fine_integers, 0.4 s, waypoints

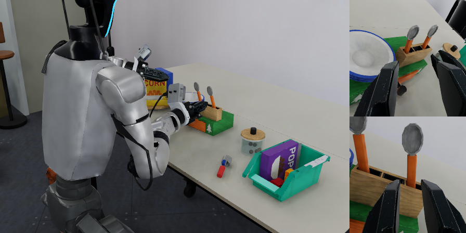R 343 -50 102, 99 7 8, 4 -93 36, 18. L 314 88 160, 69 -69 -22, -54 -69 47, 33. Camera -430 -789 526, 61 68 -40, 75 -67 0
34330,-5046,10232,19508,4317,21302,1797,31436,8754,15978,19794,-2778,12762,3278

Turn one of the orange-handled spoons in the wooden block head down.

38409,-5330,10288,19452,3981,20930,1788,31424,8740,15997,19782,-2782,12759,3260
